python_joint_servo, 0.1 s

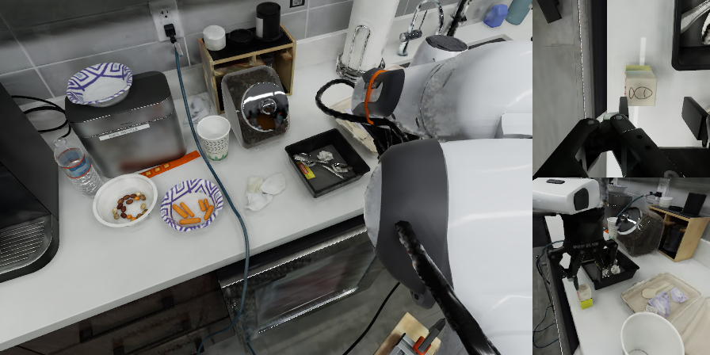R joints -24 16 -31 -117 12 133 47, 348 -484 85, 1 -2 -100, 94 -34 1, 54. Camera 165 112 759, 43 -41 -80, -68 -73 0
arm.servo_j([-0.426, 0.279, -0.544, -2.042, 0.204, 2.317, 0.821])
arm.gripper.move(0.054)

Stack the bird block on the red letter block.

arm.servo_j([-0.436, 0.329, -0.563, -1.909, 0.227, 2.203, 0.986])
arm.gripper.move(0.046)
